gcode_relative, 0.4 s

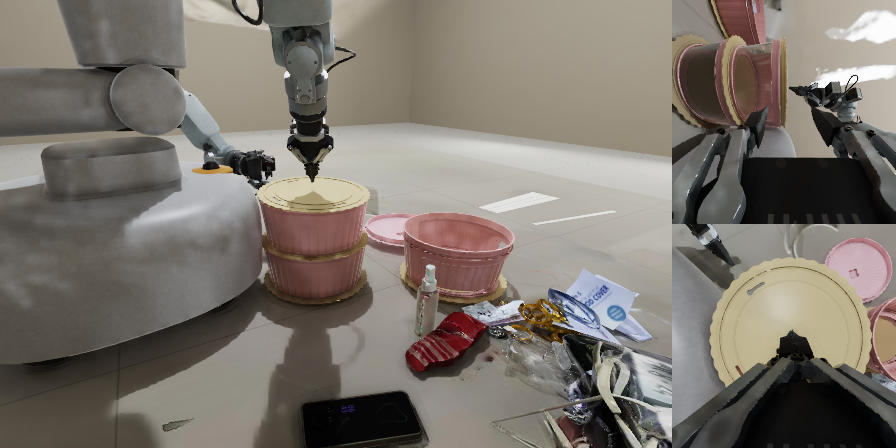R 272 -194 249, 27 40 -87, 83 -56 0, 0. L 257 -14 231, 10 -99 1, 0 1 100, 58. Camera -122 -864 445, 52 77 -36, 83 -56 0

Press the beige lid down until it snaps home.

T1 G91 G1 X-0.3 Y1.4 Z0.7 A0.2 B0.1 C0.0 S0.0
T2 G91 G1 X-1.4 Y11.3 Z-0.6 A0.0 B0.0 C0.0 S60.2
